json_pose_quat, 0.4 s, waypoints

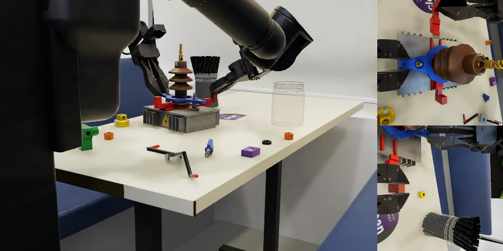R 633 31 103, 24 83 -51, 96 -28 1, 18. L 512 170 100, -16 -55 -82, -96 28 0, 20. Camera -680 -699 297, 83 53 -21, 54 -84 0
{"right": {"position": [0.633, 0.031, 0.103], "rotation": [0.296, -0.693, -0.523, -0.398], "gripper": 0.018}, "left": {"position": [0.512, 0.170, 0.100], "rotation": [0.240, 0.574, -0.761, 0.182], "gripper": 0.020}}

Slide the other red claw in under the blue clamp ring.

{"right": {"position": [0.622, 0.028, 0.113], "rotation": [0.307, -0.678, -0.521, -0.417], "gripper": 0.004}, "left": {"rotation": [0.241, 0.573, -0.762, 0.182], "gripper": 0.008}}
